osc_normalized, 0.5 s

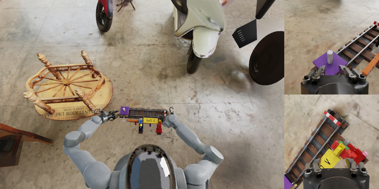R 483 -138 185, 32 20 -93, -74 -56 -37, 64. L 581 263 139, 53 -55 -65, -72 -70 1, 34. Camera 46 17 1541, 47 1 -88, 0 -100 -1

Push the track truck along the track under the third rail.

[-0.024, -0.251, 0.036, -0.181, -0.203, 0.511, -0.33, 0.006, -0.010, 0.006, -0.001, -0.002, -0.005, 0.30]
